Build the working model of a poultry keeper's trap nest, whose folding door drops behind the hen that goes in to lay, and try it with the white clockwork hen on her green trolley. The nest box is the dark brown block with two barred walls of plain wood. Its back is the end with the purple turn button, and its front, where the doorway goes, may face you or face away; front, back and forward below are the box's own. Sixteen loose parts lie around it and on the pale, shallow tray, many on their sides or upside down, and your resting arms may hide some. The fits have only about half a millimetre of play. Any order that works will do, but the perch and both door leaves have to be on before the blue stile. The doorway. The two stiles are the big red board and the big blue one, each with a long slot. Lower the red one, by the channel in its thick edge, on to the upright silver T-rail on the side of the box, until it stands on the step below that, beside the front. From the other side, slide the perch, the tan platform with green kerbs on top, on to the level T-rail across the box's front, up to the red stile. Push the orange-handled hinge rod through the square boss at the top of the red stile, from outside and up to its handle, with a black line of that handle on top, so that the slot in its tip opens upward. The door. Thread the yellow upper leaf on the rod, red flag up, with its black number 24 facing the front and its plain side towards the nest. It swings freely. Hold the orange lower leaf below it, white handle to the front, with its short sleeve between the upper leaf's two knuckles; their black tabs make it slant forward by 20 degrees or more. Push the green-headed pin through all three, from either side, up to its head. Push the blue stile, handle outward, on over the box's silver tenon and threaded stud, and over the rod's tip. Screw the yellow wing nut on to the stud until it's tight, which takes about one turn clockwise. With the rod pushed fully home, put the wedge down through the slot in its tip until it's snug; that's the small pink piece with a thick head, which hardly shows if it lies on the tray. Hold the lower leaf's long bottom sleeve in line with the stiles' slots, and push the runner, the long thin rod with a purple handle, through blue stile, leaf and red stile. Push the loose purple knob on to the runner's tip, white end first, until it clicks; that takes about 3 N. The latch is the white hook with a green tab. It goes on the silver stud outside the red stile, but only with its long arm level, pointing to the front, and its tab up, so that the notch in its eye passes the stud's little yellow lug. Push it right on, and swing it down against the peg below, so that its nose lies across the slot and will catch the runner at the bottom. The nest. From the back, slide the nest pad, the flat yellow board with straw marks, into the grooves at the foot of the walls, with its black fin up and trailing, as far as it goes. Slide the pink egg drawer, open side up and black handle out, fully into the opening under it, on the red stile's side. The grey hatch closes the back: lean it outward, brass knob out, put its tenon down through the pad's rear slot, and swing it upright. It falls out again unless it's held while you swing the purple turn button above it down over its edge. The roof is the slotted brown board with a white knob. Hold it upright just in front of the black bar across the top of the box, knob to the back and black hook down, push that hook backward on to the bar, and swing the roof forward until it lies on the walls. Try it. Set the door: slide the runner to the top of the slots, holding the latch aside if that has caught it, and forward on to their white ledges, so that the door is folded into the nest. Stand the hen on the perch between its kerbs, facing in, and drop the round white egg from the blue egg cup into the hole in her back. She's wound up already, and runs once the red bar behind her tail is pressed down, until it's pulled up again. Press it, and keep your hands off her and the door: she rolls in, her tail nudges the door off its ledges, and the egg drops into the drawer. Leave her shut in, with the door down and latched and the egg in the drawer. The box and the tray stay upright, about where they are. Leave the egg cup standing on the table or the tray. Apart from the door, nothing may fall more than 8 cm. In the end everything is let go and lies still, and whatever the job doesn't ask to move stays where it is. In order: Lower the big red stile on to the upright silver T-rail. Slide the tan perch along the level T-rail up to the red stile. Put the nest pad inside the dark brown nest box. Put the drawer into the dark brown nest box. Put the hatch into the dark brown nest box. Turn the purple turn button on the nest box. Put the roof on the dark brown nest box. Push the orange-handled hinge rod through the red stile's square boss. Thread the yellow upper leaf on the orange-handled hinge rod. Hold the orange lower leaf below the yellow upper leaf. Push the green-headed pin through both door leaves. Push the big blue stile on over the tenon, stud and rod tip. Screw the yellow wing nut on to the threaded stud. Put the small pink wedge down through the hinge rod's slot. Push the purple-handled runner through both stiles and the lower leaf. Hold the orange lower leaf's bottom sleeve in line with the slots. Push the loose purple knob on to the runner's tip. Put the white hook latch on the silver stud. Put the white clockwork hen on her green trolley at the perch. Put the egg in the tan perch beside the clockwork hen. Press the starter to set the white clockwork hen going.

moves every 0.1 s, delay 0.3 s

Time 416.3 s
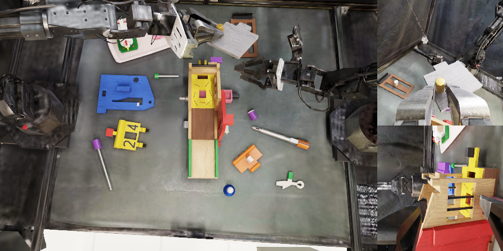C576 R533689335411534531537593507062 L517641336589541518467533588014

R507512502499501497500 L495521522486490511490
R503503502 L494522521484489511490
R503502501 L493522519484489511490
R502501501 L492521517484490511490
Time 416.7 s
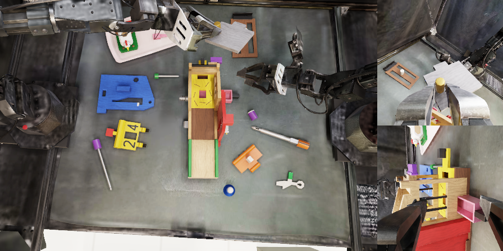C576 R537698336415542532545589503062 L516648342582553520455540580014

L492520514483491511490
R502501501 L491518511482491510490
R501501500 L491517510482491510490
L491515507482491509490
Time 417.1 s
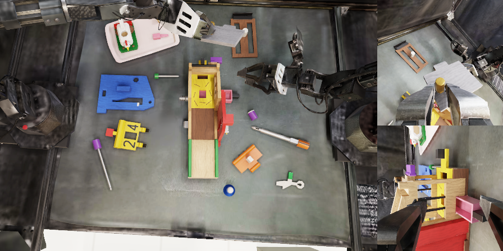C576 R537699336415542532545589503062 L513657347572567517440548565014

R501501500 L491513506481492509490
R502501501 L491511504481493509490
L491510503480493509490
L491507500480494508490
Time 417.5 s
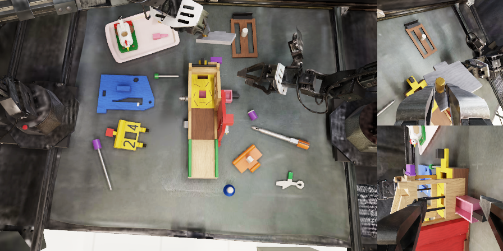C576 R537699336415542532545589503062 L510663350562578507429552547014

L491505499480494508490
L491502499479494507490
L492500498479495507490
L492496497479496506490
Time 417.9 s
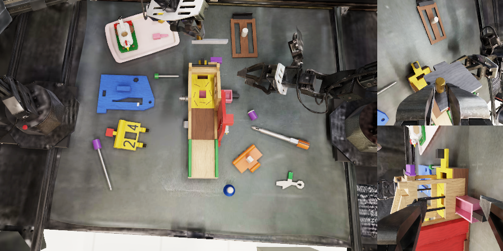C576 R537699336415542532545589503062 L506668350553584491421553529014

L492494496478497506490
L492491496478497505490
L493488497478497504490
L493484498477498503490
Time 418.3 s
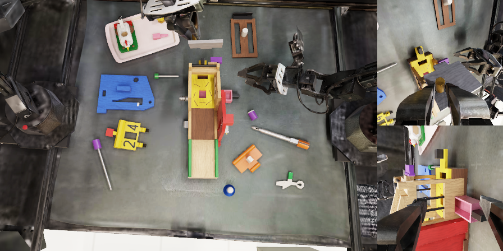C576 R537699336415542532546589503062 L503668348547583472416552512014

L492482498477499503490
L491479500477500502490
L490477501477501502490
L489473503476501500490
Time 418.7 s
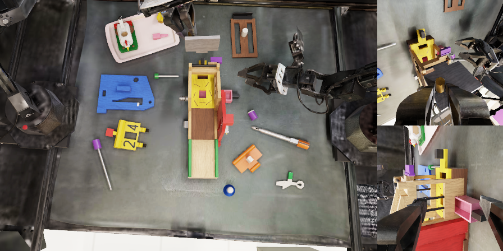C576 R537699336415542532546589503062 L501665348545576452413549497014

L488471504476502499490
L490476507479503498490
L493482509481503498490
L502501510487502498490
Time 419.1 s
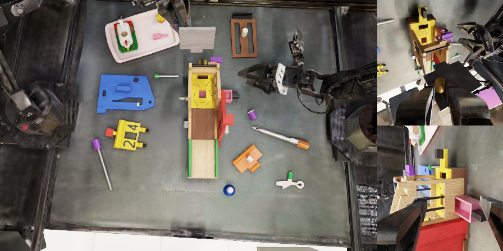C576 R537699336415542532546589503062 L497659348543560432412546486014

L510517510491501498490
L510519507495500498490
L511521505497500498490
L513524505
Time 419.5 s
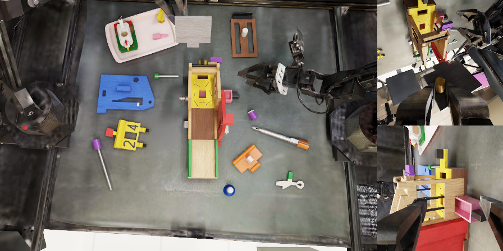C576 R537699336415542532546589503062 L497660352541548422412544480014

L514529504
L514531502
L513532501
L513533500
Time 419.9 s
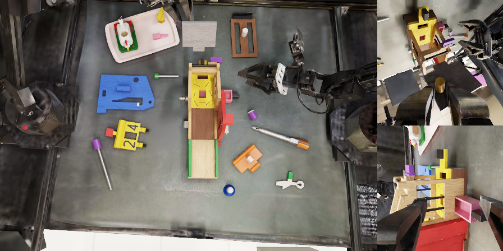C576 R537699336415542532546589503062 L501672355542546422413544479014

L509518499
L507515498
L505514497
L505515497
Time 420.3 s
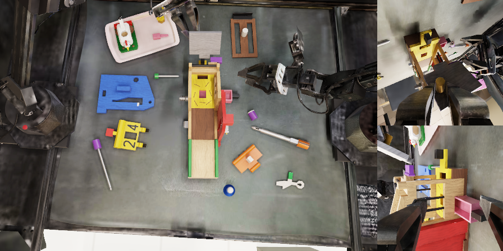C576 R537699336415542532546589503062 L505685356542546422413544479014

L504512496
L503505496
L501503494
L499502493
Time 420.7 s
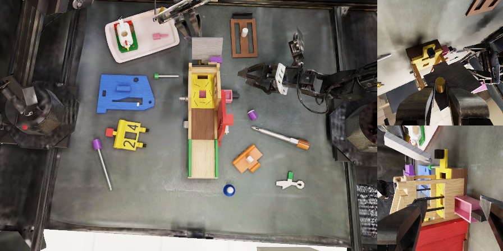C576 R537699336415542532546589503062 L506692357542546422413544479014

L498502491
L498501492
L497499491
L496498490
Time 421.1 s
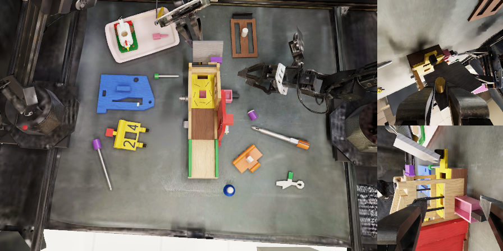C576 R537699336415542532546589503062 L507695356542546422413545480014

L494498489
L496496490
L498492492
L499490494
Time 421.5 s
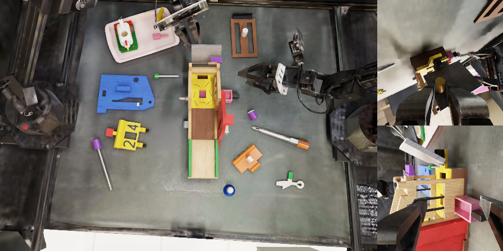C576 R537699336415542532546589503062 L505698354542546422413544479014

L498491494
L499490494
L498490494
L498491495
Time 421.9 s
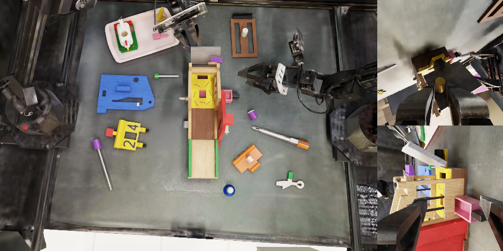C576 R537699336415542532546589503062 L505698354543545422413544479014

L499491494
L499490494
L499490495
L499490494
L499491494
L499491494
L499490494
L499491494
L499490495
L499491496
L500492498
L499492499
L500492499
L500492500
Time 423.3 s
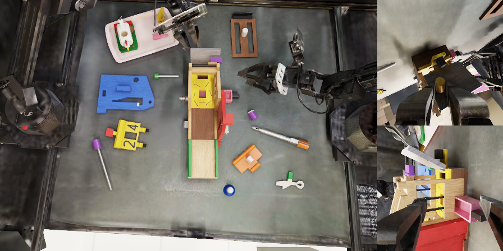C576 R537699336415542532546589503062 L505698353542545421413544479014

L500492500
L500492500
L500493500
L500493500
L500494500
L500494499
L500494500
L500495500
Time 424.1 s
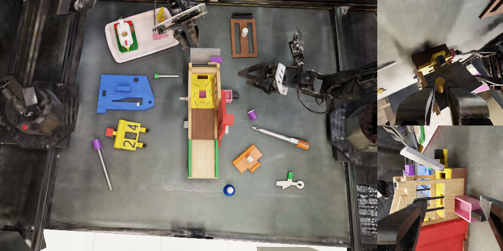C576 R537699336415542532546589503062 L505697352542545421413545480014

L500495500
L500496500
L501498500
L501498500
L500498500
L497496500500499501490
L494494499499498503490
L495497498500498503490
L498501497
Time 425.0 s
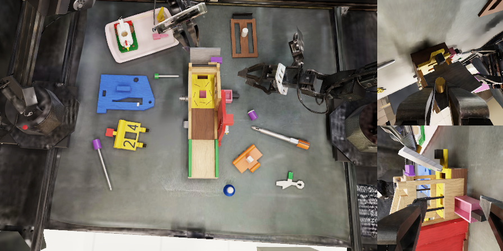C576 R537699336415542532546589503062 L505696352542545421413545480014

L499504498
L500504497
L501504495
L502504495
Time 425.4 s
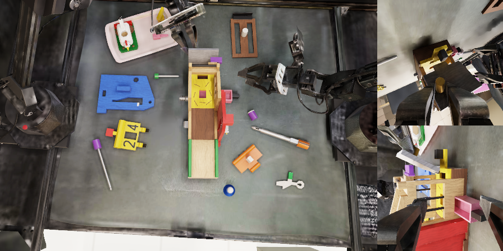C576 R537699336415542532546589503062 L503696351542546422412543478014

L501502497
hold
hold
hold
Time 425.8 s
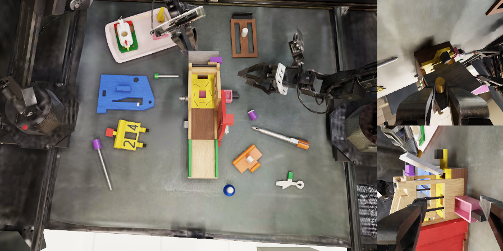C576 R537699336415542532546589503062 L504697350542546422412542478014

hold
L501500500499499499504
L501501499
L500503500
L500503500
L500503500
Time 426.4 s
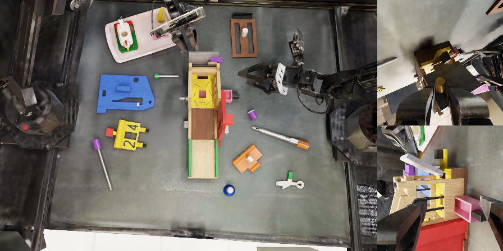C576 R537699336415542532546589503062 L504697350542545422413543478014

L500503500499500500500
L500505499
L500507498
L500508498
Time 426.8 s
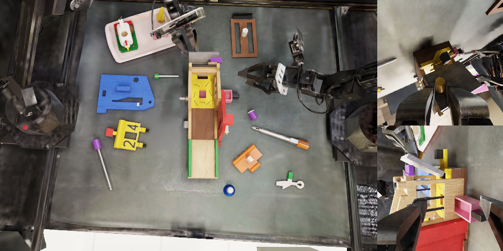C576 R537699336415542532546589503062 L504697350543545422413543477014

L500508498
L500509497
L500511497
L499511497
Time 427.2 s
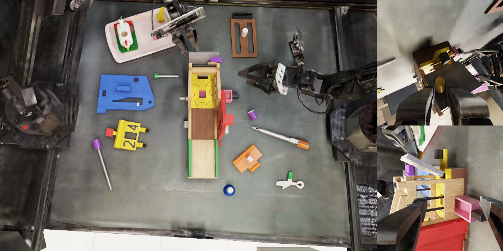C576 R537699336415542532546589503062 L504697350543545422413544478014

L499512496
L499511496
L499511498
L499510497
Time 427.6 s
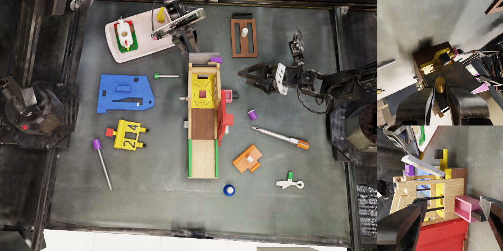C576 R537699336415542532546589503062 L504698349543545422413545478014

L499510498
L499510498
L499510498
L499510498
L498510498
L500500500500500500500
L500500500
hold
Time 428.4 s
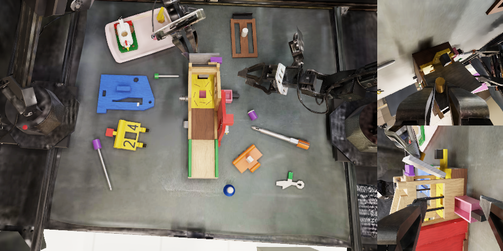C576 R537699336415542532546589503062 L504698349544544422414545477014

hold
L499500500
hold
L498500500
L498500500
L497499500
L496499501
L496500501
L496499501
L495500502
L495500502
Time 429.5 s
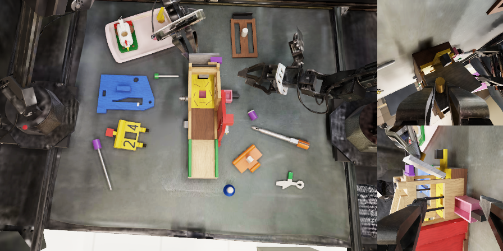C576 R537699336415542532546589503062 L504698349544544421414545477014

L496500502
L496501501
L496502501
L498501501500499501500
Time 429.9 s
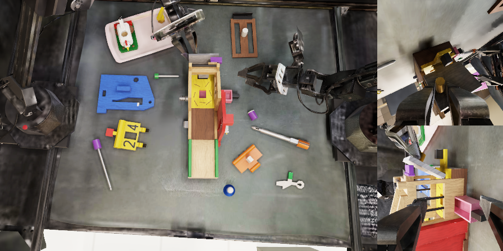C576 R537699336415542532546589503062 L504698349544543421414545477014

L498501501
L498501501
L498501500
L498502500500500502500
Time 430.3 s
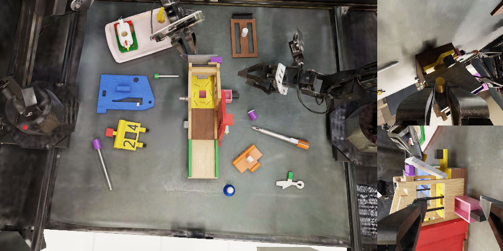C576 R537699336415542532546589503062 L503700348544544422413544477014

L498502500
L498502499
L498503499
L498503499
L498505499
L498505500
L498505499499500502500
L498505499
L498505499
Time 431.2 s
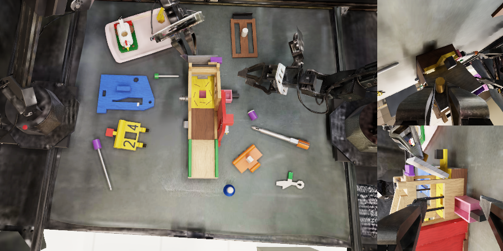C576 R537699336415542532546589503062 L503700348544545422413544477014

L498504499
L498504499
L498504499
L498504499
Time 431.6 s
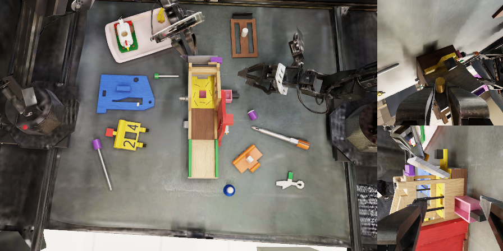C576 R537699336415542532546589503062 L503701348544545422413544476014

L498504499
L498504499
L498504499
L498504499
L498504499
L498503499
L498502498
L499502499
L499501498504501501500
L499501497508501502500
L499500496512502501500
L499500495514502501500
L499500494514502501500
L499500494514502500500
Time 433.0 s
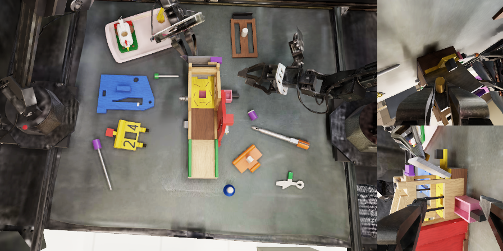C576 R537699336415542532546589503062 L504701348543549425413544478014

L499501494513502500500
L499501494513501500500
L499501494513501500500
L499502493513501500500
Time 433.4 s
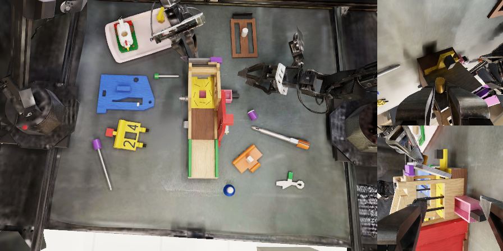C576 R537699336415542532546589503062 L504700347542560432412546486015

L498502492513501500500
L499502492513501500500
L499502492513502500500
L499502492513502500500
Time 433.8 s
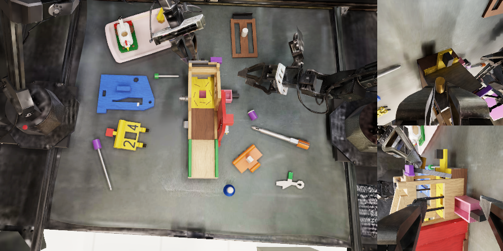C576 R537699336415542532546589503062 L504699346543569442412548492015

L499503492508502501500
L499503495504501501500
L499503495
L499503495
